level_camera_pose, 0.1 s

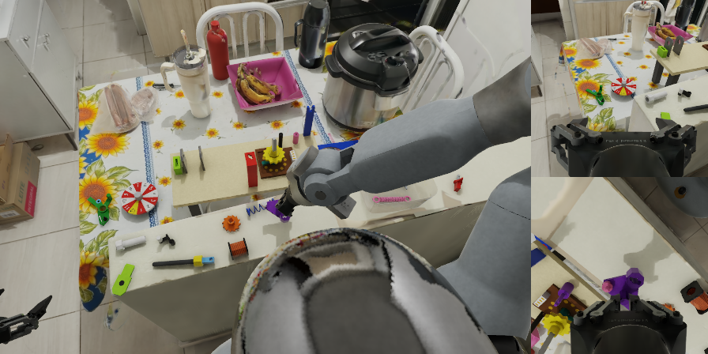R 36 788 408, -26 93 28, -54 10 -84, 13. L -478 724 177, 11 61 79, 99 -2 -13, 102. Camera 1019, 0 85 53, 100 0 0
R509697352474593528446510416013 L380681294511561579599498487102

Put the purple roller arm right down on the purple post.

R511696356476591533429507430000
